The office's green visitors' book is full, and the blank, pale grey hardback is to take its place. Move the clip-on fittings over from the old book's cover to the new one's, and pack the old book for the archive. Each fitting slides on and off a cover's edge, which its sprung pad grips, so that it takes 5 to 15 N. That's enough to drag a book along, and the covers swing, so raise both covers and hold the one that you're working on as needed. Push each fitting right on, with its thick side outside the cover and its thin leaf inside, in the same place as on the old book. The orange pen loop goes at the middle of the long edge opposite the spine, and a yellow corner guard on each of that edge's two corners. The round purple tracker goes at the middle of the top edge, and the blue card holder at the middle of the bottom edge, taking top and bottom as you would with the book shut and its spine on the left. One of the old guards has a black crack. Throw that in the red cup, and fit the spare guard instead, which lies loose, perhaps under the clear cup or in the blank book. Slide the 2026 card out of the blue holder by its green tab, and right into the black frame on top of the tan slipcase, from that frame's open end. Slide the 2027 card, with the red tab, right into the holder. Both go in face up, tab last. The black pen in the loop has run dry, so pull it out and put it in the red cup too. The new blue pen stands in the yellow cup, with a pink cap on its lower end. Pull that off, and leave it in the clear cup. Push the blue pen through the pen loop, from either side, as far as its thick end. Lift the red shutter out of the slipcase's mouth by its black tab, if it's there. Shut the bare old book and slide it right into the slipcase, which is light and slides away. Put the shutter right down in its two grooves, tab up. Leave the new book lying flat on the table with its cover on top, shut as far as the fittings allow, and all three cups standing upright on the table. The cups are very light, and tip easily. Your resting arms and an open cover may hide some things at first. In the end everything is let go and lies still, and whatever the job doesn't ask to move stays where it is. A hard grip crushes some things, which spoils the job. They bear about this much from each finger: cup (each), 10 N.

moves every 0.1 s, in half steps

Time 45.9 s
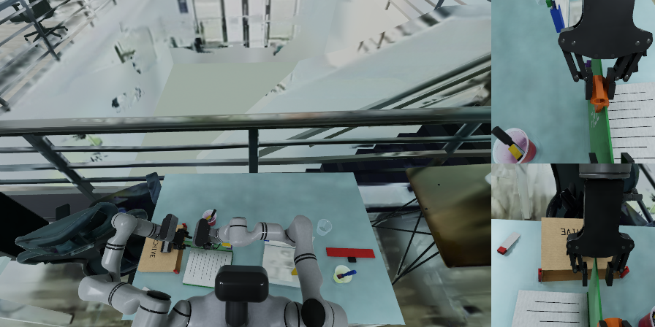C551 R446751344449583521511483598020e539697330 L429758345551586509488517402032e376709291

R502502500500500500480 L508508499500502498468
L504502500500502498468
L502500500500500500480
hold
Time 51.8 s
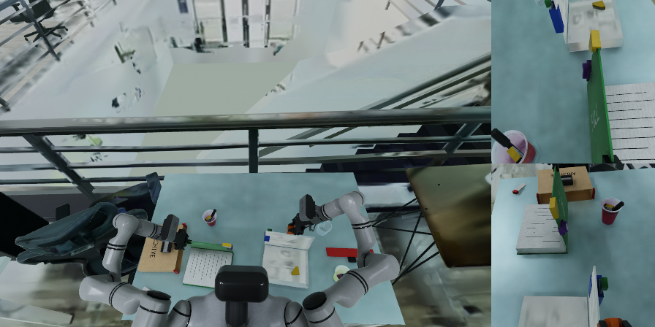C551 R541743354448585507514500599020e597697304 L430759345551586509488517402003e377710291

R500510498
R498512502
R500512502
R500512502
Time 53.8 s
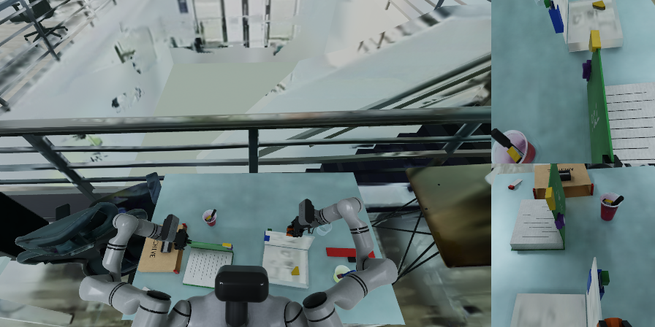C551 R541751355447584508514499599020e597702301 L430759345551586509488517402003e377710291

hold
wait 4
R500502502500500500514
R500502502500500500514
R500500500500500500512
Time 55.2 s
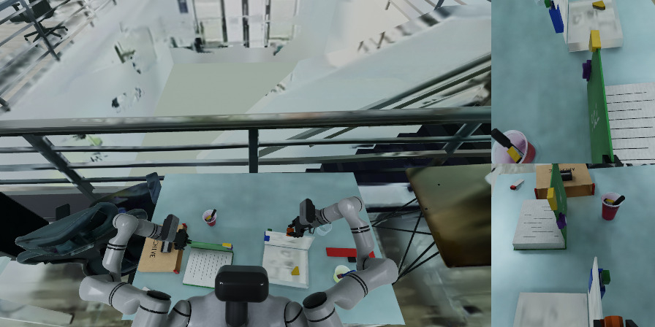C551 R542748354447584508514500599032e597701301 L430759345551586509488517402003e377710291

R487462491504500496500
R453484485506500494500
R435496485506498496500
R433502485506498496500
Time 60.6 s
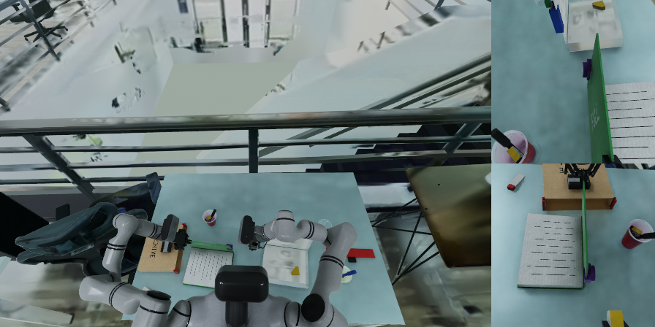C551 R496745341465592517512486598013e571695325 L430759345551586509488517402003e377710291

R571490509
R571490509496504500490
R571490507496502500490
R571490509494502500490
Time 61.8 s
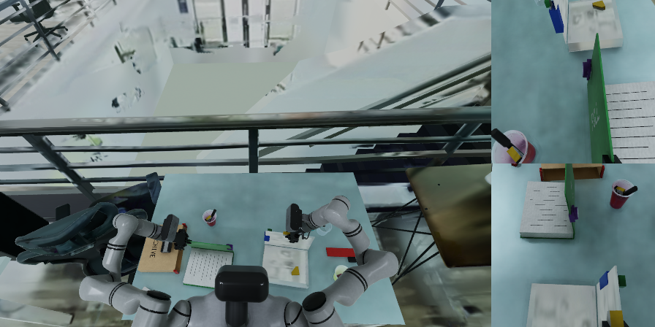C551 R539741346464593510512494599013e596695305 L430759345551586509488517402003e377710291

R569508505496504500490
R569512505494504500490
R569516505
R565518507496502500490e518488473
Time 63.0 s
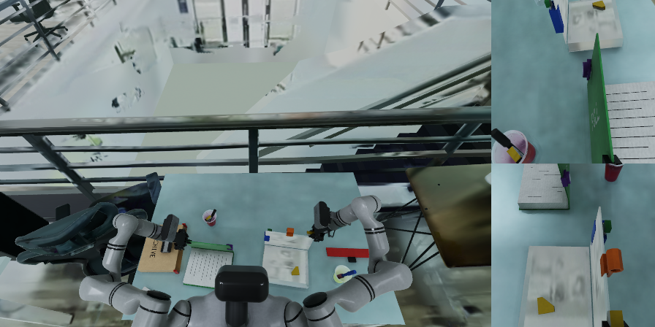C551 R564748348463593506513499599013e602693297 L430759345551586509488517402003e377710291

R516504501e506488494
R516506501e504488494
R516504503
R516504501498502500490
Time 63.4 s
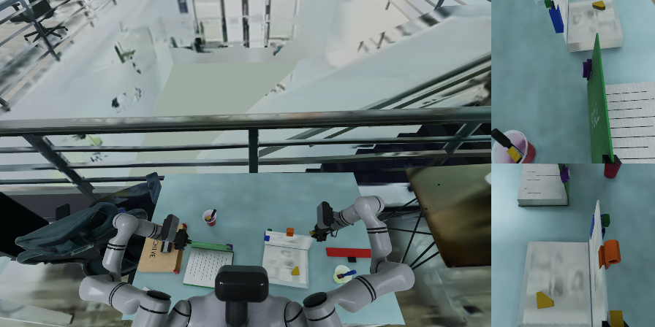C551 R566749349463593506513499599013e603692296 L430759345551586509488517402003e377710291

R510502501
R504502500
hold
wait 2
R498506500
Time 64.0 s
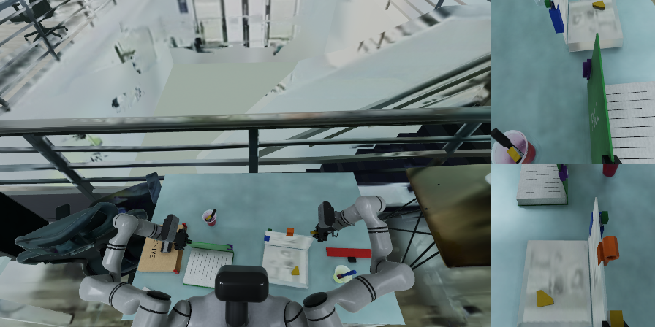C551 R568749349463593505514500599013e603692296 L430759345551586509488517402003e377710291

R496510500
R496510500
R494512500
R492512501
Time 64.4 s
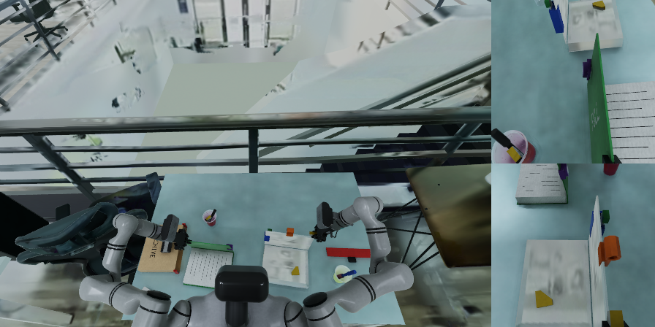C551 R567751349463593505514500599013e603693296 L430759345551586509488517402003e377710291

R494510500
R496512502
R494514502
R494512500
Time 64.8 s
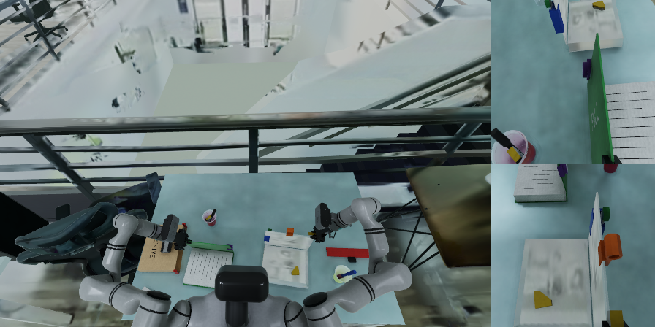C551 R566753349463593505514500599013e602695296 L430759345551586509488517402003e377710291

R494512500
R494514502
R494512500
R496514500
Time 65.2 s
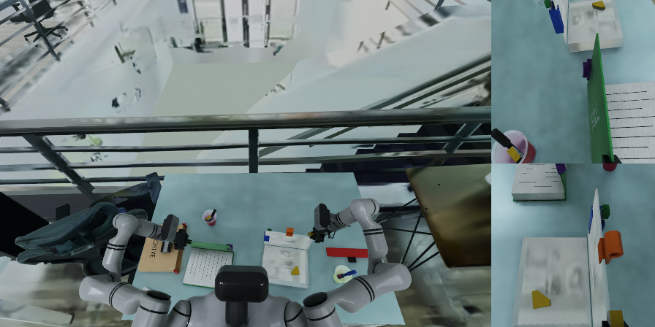C551 R566755350464593506514500599013e602696296 L430759345551586509488517402003e377710291

R496516498
R496514498
R496510498
R496510498
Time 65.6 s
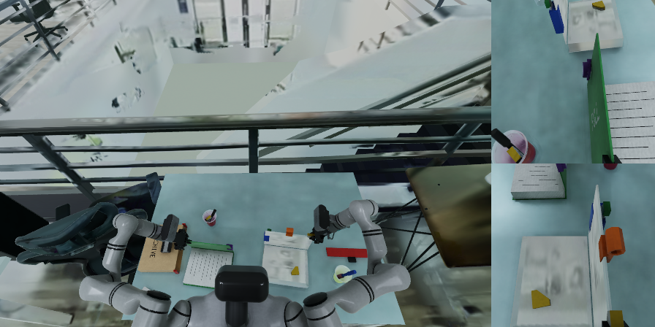C551 R566757350463593506514500599013e602697296 L430759345551586509488517402003e377710291

R496510498
R496508498
R496508498
R496508498
R500500500
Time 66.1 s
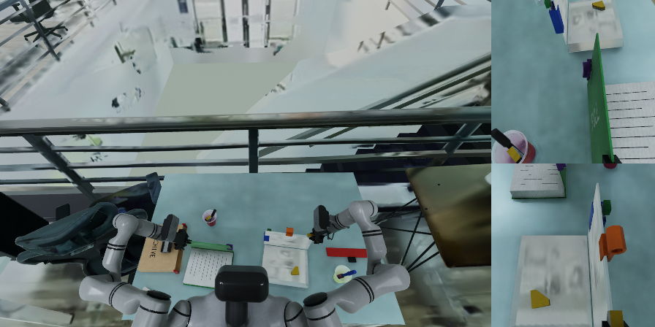C551 R566758350463593506514499599013e602697295 L430759345551586509488517402003e377710291

hold
hold
hold
hold
R500500500500500498514
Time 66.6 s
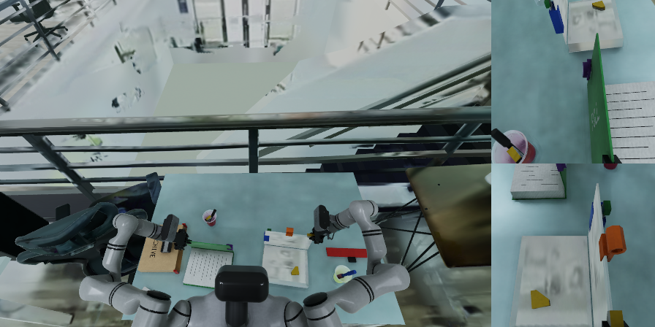C551 R566758350463593506514500599014e602697296 L430759345551586509488517402003e377710291

R500500500500500498514
R500500500500500500512
hold
hold
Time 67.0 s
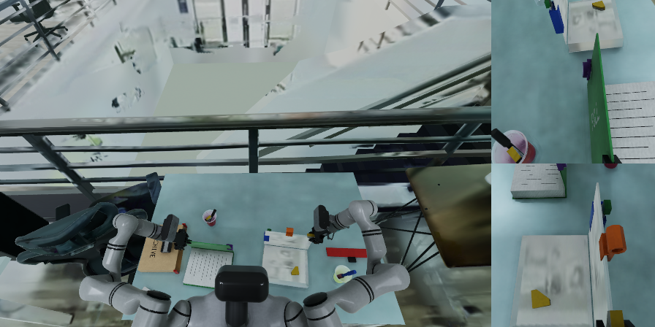C551 R566758350463593505514500599026e602697296 L430759345551586509488517402003e377710291

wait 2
R508474497
R516450493
R496452478
R473466462
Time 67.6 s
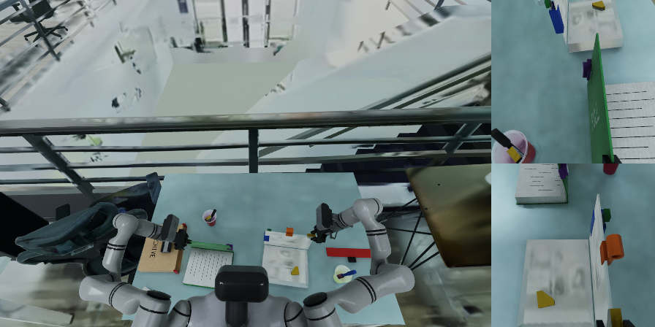C551 R565750347463593506515500599026e603694294 L430759345551586509488517402003e377710291

R460484451
R456494451
R449500460502498502500
R443502468
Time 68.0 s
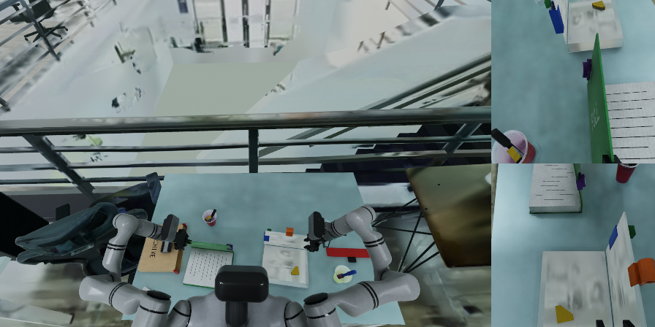C551 R557749338463593506514499599026e605695290 L430759345551586509488517402003e377710291

R436504477502500504500
R433506483504498506500
R431510491504498506500
R431512495504498506500
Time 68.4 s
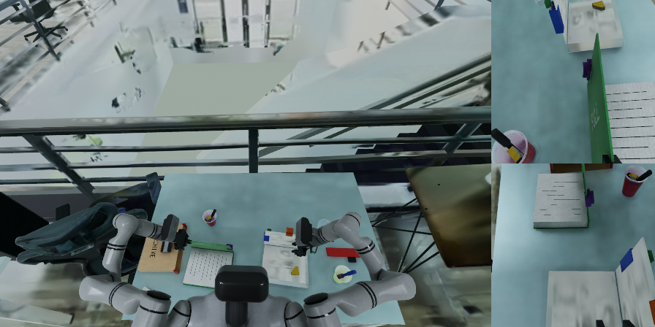C551 R542750335460591508515497599026e604698291 L430759345551586509488517402003e377710291

R430510501505498508500
R430510503505498508500
R430512505505498508500
R430512503507496508500
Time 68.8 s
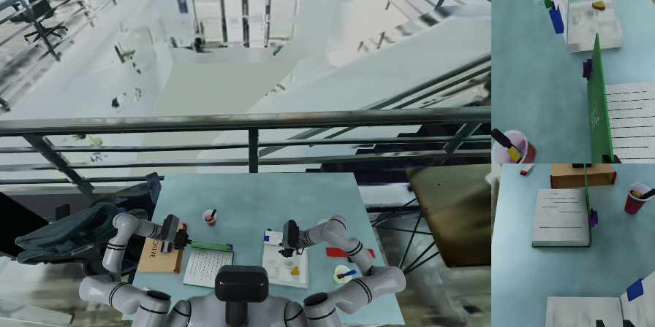C551 R529753335456589511514495599026e600703296 L430759345551586509488517402003e377710291

R430512503507496508500
R428510503505498508500
R428510505505498508500
R428510505507496508500
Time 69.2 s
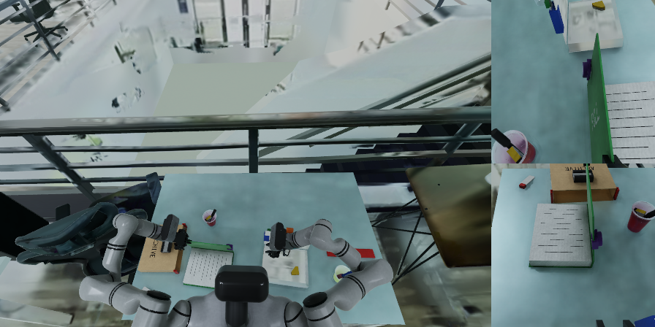C551 R517755336452587513514493599026e596707300 L430759345551586509488517402003e377710291

R428510503505498508500
R428510503505498508500
R428512503507496508500
R428514503507496508500
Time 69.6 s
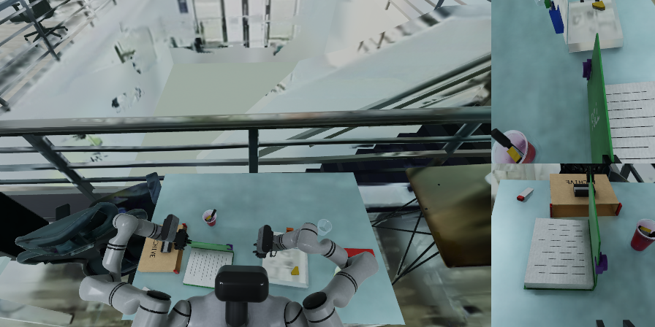C551 R503758337448584516513490599026e589712306 L430759345551586509488517402003e377710291

R430516507505498508500
R430518509505498510500
R435524513507498510507
R437530515507498512507
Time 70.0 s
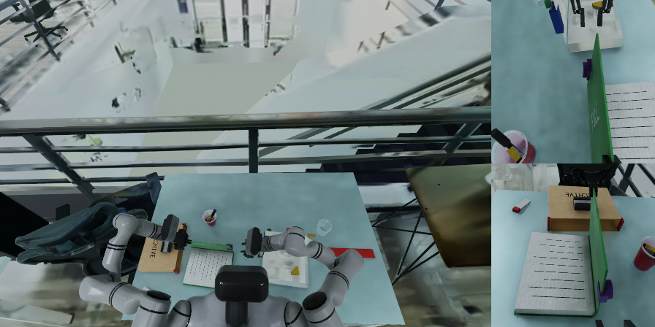C551 R488762339442579519512486598030e581720308 L430759345551586509488517402003e377710291

R443536516507498512508
R451538516505498510505
R469526510502500506500
R475522508
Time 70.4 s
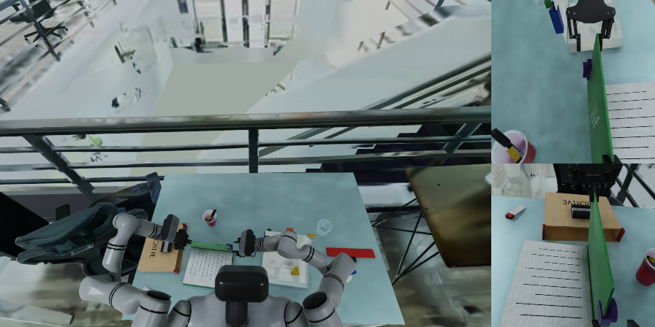C551 R480769342438575521512483598036e576726306 L430759345551586509488517402003e377710291

R476524506
R476524506500498502500
R480516503e485516491
R486514503e485514493
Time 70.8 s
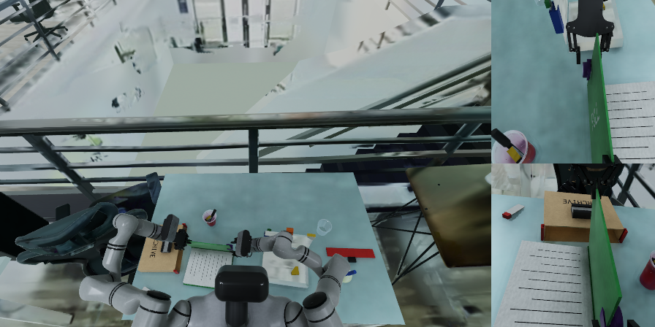C551 R476772343437575521512483598036e573729305 L430759345551586509488517402003e377710291

R488514503
R490512505
R490512501
R488512501
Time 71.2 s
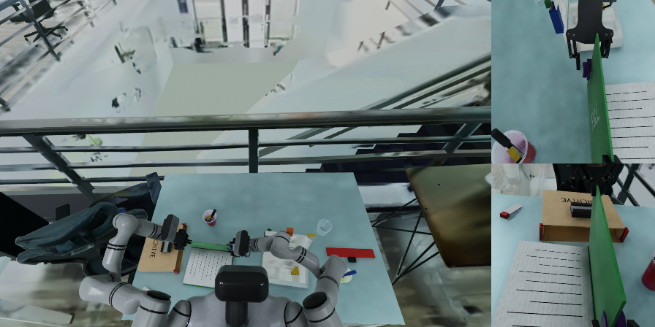C551 R474775344437575521512483598036e570730305 L430759345551586509488517402003e377710291

R488512503
R492506503
R496502500502500500463
R498502498502500500463
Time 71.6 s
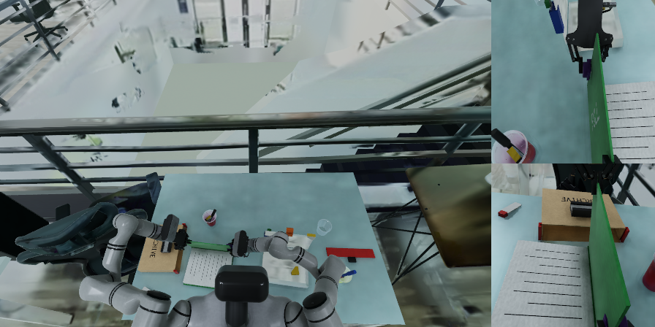C551 R473776345437575521512483598023e569731305 L430759345551586509488517402003e377710291

R500502498500500500475
R500500498498500500478
R500500498498500500478
R500500498500500500478
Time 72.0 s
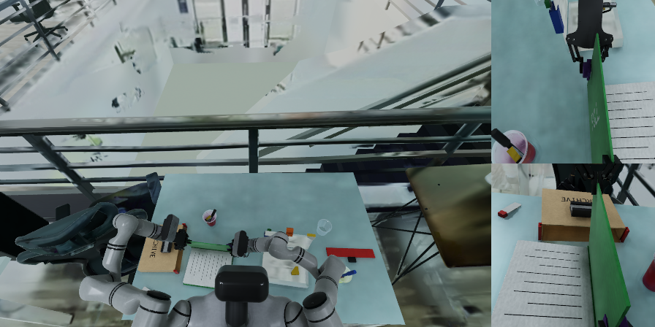C551 R473776345437575521512483598022e569731305 L430759345551586509488517402003e377710291

hold
hold
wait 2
R512500497
R526500496
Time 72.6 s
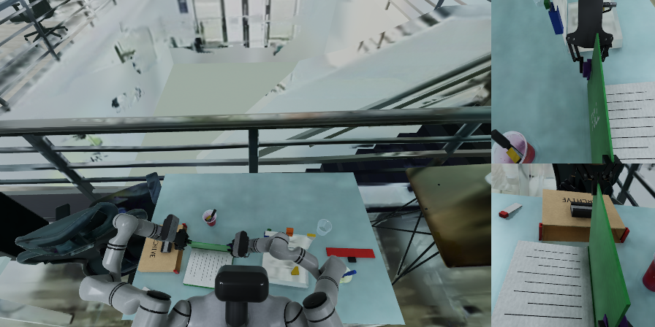C551 R474776344437574521512483598022e571731304 L430759345551585509488517402003e377710291

R544502495
R556504496
R563504485490502499490
R564500475482502501490
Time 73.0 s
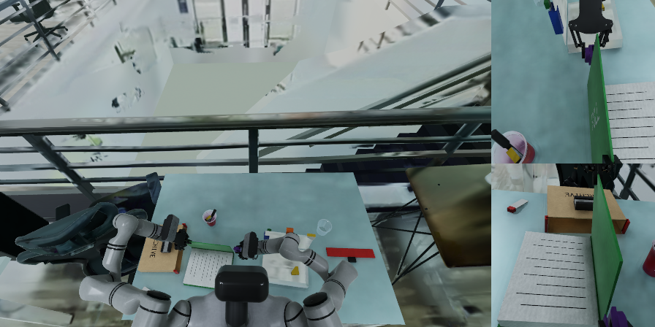C551 R484776341436575517512487598022e579729299 L430759345551585509488517402003e377710291

R566498473478502502490 L498500500500500500521
R566496471478504502490 L498500500500500500521
R567496479484504501490 L502500500500500500517
R569498483488502499490 L502500498
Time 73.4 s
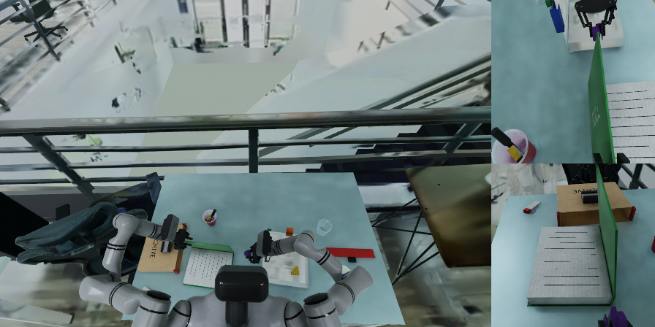C551 R496775335435576508513501599022e588725294 L430760345551586509488517402022e377709291

R573498490492502499490 L488476495500500500505
R574498494 L475452492500500498505
R574500496 L500450498498500498505
R574500496 L534460501496502498500
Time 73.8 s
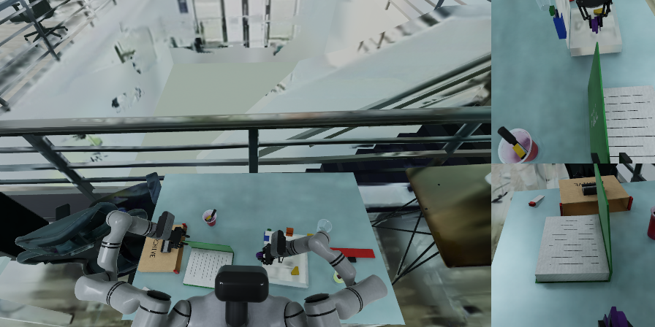C551 R510774333435576506512503599022e595721287 L429752345552585509489516402028e376706292

R574498496 L561472505498504496500
R572498497 L567486505498504496500
R572498497 L571490505496504496500
R574498496 L571490507496502496500
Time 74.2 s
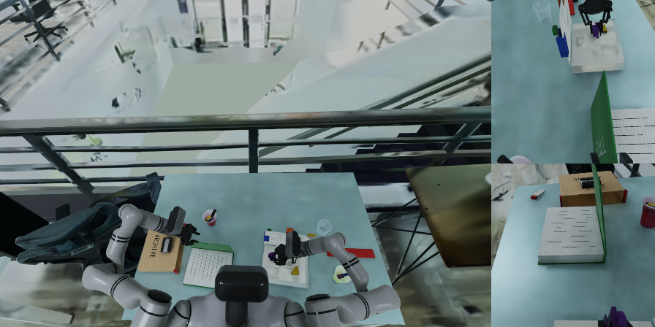C551 R524773332435576506512503599022e599717280 L442748346554584506489514402029e379705300

R574498496 L571490509498502496500
R572498497e510490477 L573490507498504496500
R572498497e509490481 L573490505498504496500
R572498495 L573492505498504496500
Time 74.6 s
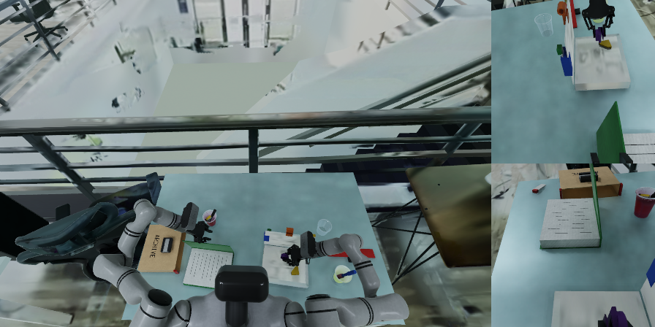C551 R536772331435576506513503599022e602715276 L454747348556583504489512401029e384706306

R572498497 L571494507496504496500
R572498497 L573494507496502496500
R572496497 L573494507496502496500
R572496497 L573496505498504496500
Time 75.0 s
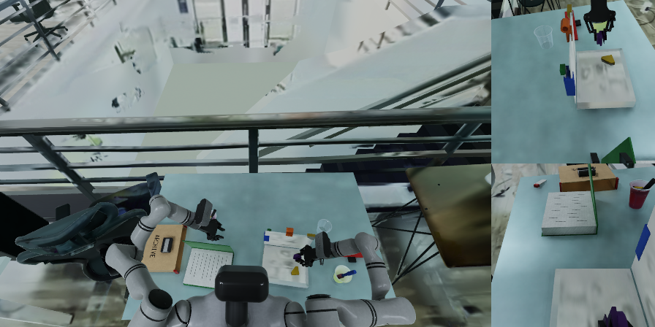C551 R552772330435576506513503599022e604711273 L469745349558581501488509401029e392706315

R548498498 L573498507496502496500e551512534
R524500498 L571500505496502496500e553512532
R536498499 L572502503496502494500
R560496499 L573502505496502494500
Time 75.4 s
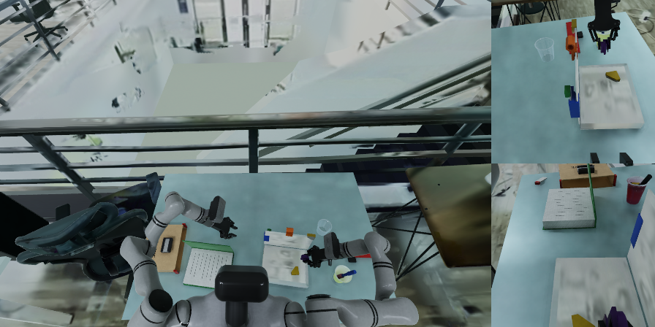C551 R558772330435576506513503599022e605709273 L482745351560580498488507401029e400707320

R567496505 L573504505496502496500
R563496509 L573504505496502496500
R554498520 L572506503496502496500
R544500525 L571506505496502496500
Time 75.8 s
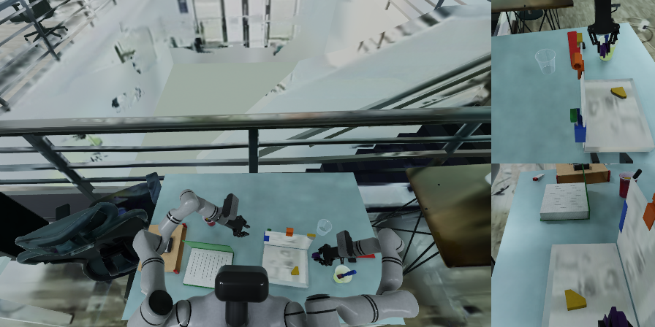C551 R572771332435576507514503599022e605706278 L497746353563578496488504401029e411708325

R532500526 L572508503496502496500
R524502524 L570508503496502496500
R513500515 L544504499
R509500513 L538504499
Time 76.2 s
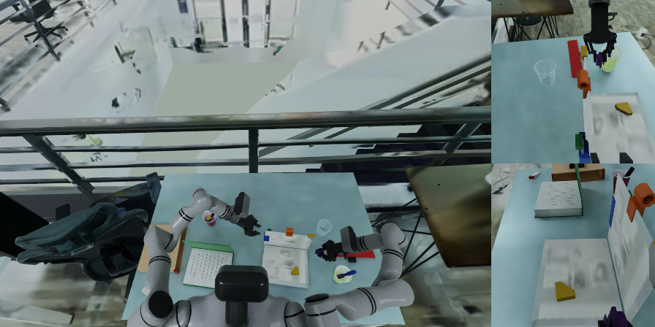C551 R576771336435576507514503599022e604705285 L507747354565576494487502401029e419707327

R507502512 L540506503498502498500
R507502512 L544506501
R505502508 L528504498
R504502506 L524502496498502500500
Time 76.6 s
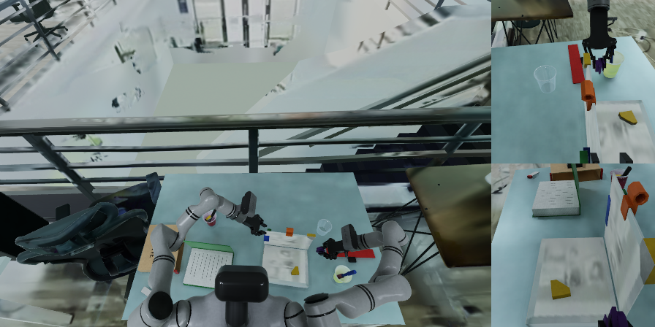C551 R577771338435576507514503599022e603704288 L515748354565575492487501401029e425707329

R502502504 L522504500
R502502504 L522504498
R502502504 L518504497498502498500
R504502504 L516504499
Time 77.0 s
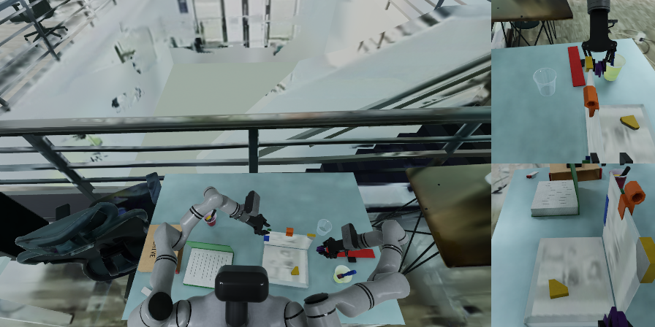C551 R578772339435576507514503599022e603704290 L518749355566575491487500401029e428706329

R504502504 L516502499
L518500499
L514500497
L508502497
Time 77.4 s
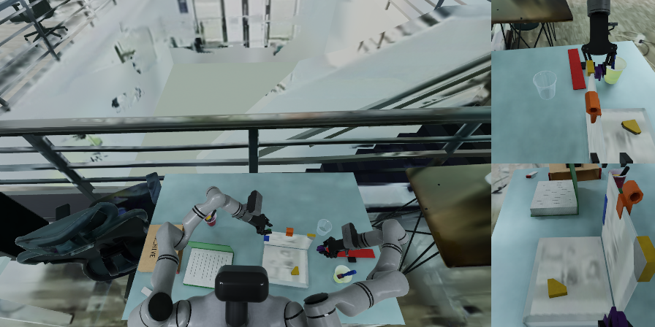C551 R578772339435576507514503599022e602703291 L521748355566574491486500401029e430706329

L502502498
hold
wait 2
L512514497
L522526494
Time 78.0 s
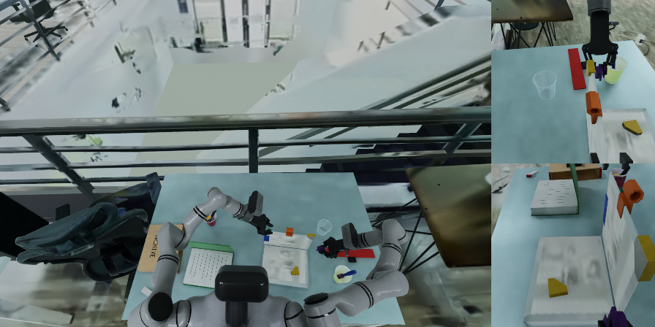C551 R578772339435576506514503599022e602703291 L521749355566574491486500401029e430706329

L529534492
L532536494
L530532494
L526528494
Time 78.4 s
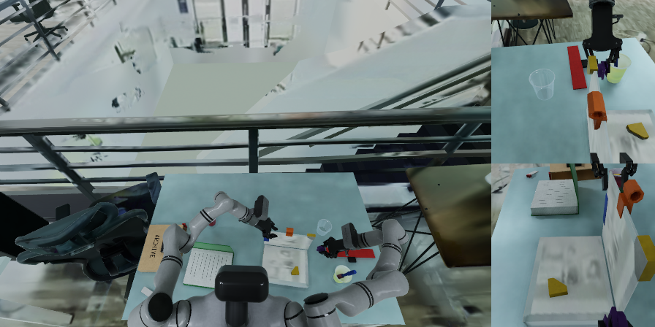C551 R578772339435576506514503599022e602703291 L528757354566575491486500401029e435709328

L516514497500500500471
L506506498500500500471
L502500500500500500482
hold
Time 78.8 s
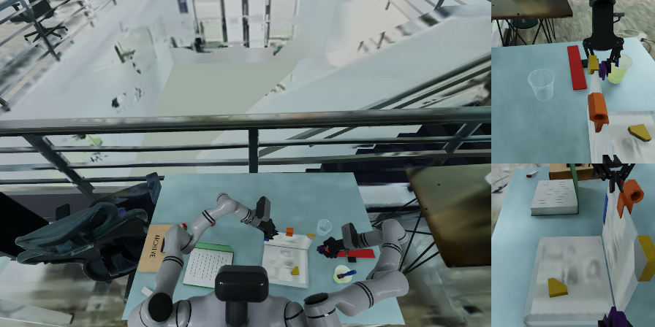C551 R578772339435576506514503599022e602703291 L529758354566575491486500401003e436710328

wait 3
L498500500
R492502507 L486500501
R485506513 L472500502
R479506518 L466500505
R479506518 L466500507
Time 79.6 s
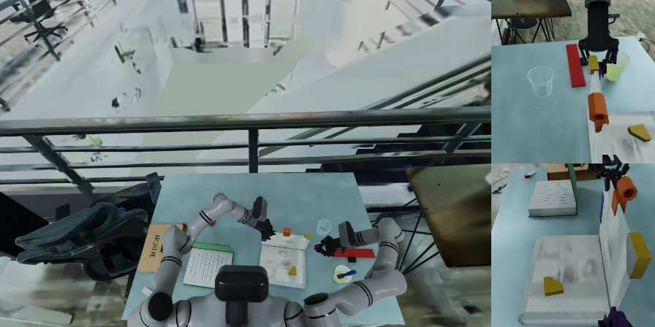C551 R575773342435576506514503599022e602704292 L525758354566574490486500401003e433710328

R479506518502500500490 L470500506
R481508515 L471500508
R481508515504500500490 L474500506
R481508515 L476500506
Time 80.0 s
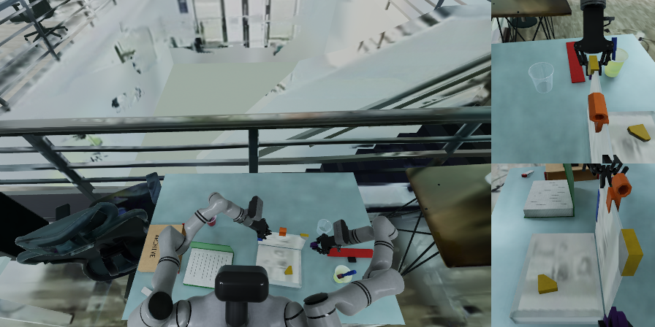C551 R572774344436576507513502599022e601706292 L521758354566574490486500401003e430711327

R481508515 L478500506
R481506515 L478500506
R481506515 L484500505
R483506513502500500490 L490500505
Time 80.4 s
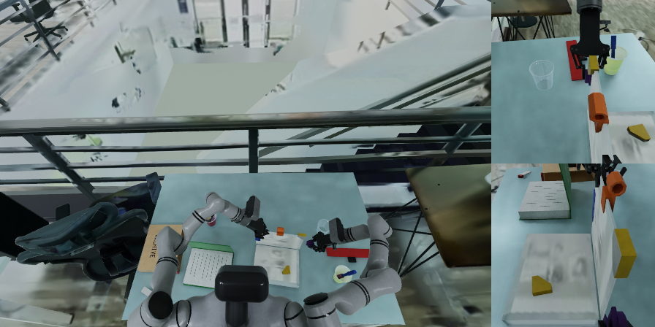C551 R567775348436576508513501599022e600707294 L519758354566574490486500401003e428711327

R487504511 L494500504
R489504511 L494500502
R489504511 L494500502
R489504511502500500490 L494500504
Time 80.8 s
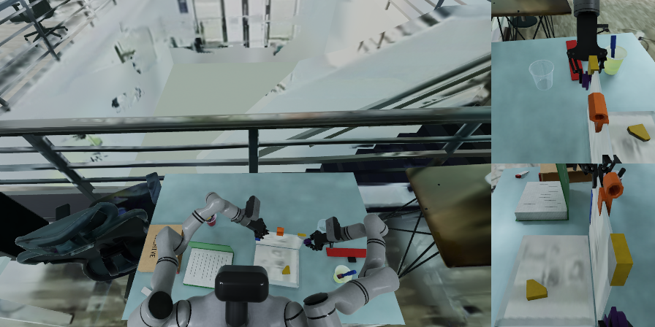C551 R565776349436576508513501599022e599708294 L518758354566574490486500401003e428711327

R490502507 L496500504
R496502504
hold
hold
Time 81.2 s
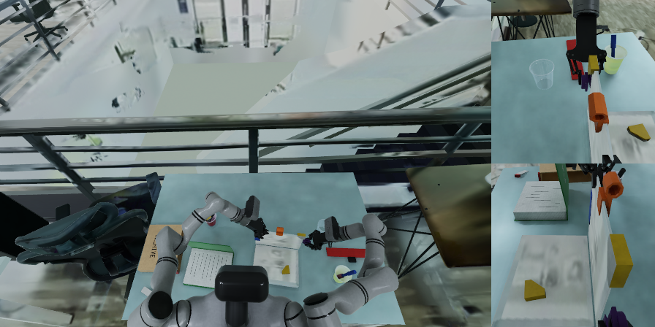C551 R564777350436576508513500599022e599709294 L518758355566575490486500401003e428711327

hold
hold
R494500498
R488500497500502500490
R490500497
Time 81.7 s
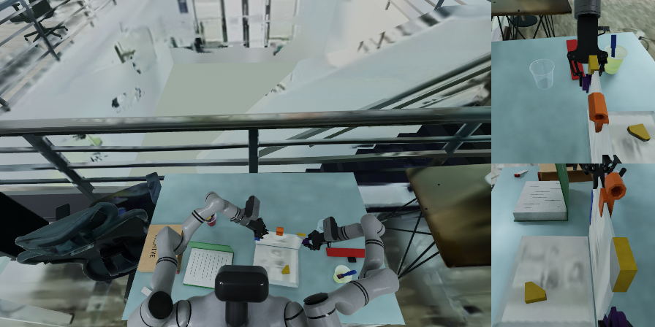C551 R563777350436576509513500599022e599709293 L518758355566575490486500401003e428711327

R490500499
R486498501
R488498503
R488498501
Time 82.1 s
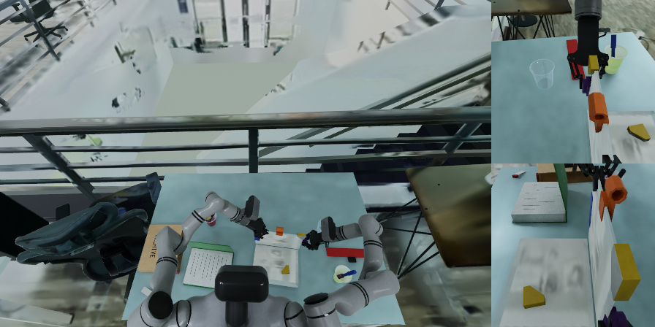C551 R561777350436576509514500599022e599710292 L518758355566575490486500401003e428711327

R486498501
R486500503
R488500503
R486500501
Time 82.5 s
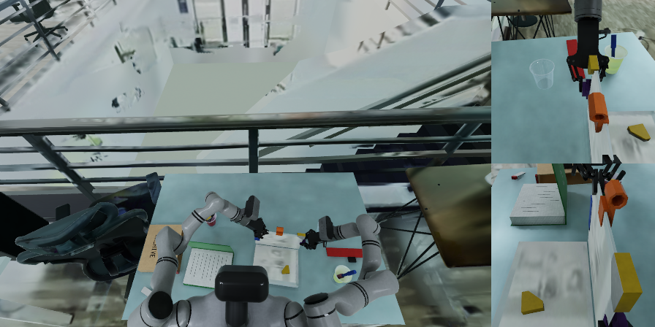C551 R559776351436576509514500599022e599710292 L518758355566575490486500401003e428711327

R486500501
R484498501
R480498501
R482498501
